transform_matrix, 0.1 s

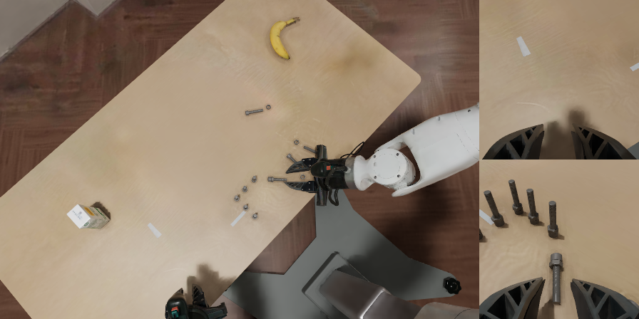R 435 -56 37, 58 55 -61, 69 -72 1, 21. L 408 303 132, 46 -22 -86, -44 -90 0, 21. Camera 409 138 892, 17 -15 -97, -69 -73 -1
right matrix: 0.434 0.693 0.575 0.435 0.428 -0.721 0.546 -0.056 0.793 0.009 -0.609 0.037; gripper: 0.021
left matrix: 0.775 -0.439 0.455 0.408 -0.380 -0.899 -0.220 0.303 0.505 -0.002 -0.863 0.132; gripper: 0.021

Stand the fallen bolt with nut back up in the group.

right matrix: 0.431 0.697 0.573 0.435 0.427 -0.717 0.550 -0.054 0.795 0.008 -0.607 0.034
left matrix: 0.775 -0.437 0.456 0.408 -0.379 -0.899 -0.219 0.303 0.505 -0.003 -0.863 0.132
